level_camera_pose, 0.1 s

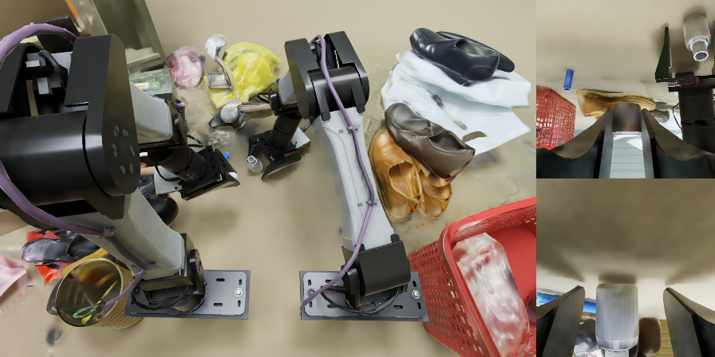R -35 725 452, -30 94 -16, 55 3 -84, 68. L -89 578 328, 33 94 12, -28 -2 96, 23. Camera 743, -1 87 49, 100 1 0
R491681363470594484555503416068 L478644332533594512472498596023

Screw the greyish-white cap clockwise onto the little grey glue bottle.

R490680364469594485554504416068 L478644332533594512472498596000
